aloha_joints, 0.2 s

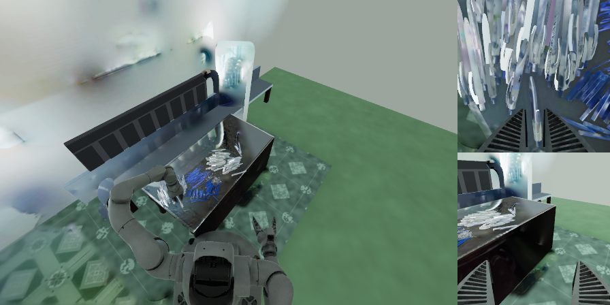R joints -128 6 8 -163 2 -17 9, 337 -257 165, 93 1 -38, 1 -100 1, 119. L joints -61 55 139 -90 -175 28 54, 484 327 39, -1 -1 -100, 52 -85 0, 25. Camera -119 -40 1316, 64 2 -76, 6 -100 2
[-1.062, 0.966, 2.431, -1.566, -3.059, 0.494, 0.944, 0.21, -2.236, 0.113, 0.133, -2.853, 0.037, -0.300, 0.159, 0.99]

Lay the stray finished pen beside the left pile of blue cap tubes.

[-1.053, 0.960, 2.432, -1.560, -3.051, 0.493, 0.936, 0.21, -2.236, 0.113, 0.133, -2.853, 0.037, -0.300, 0.159, 0.99]
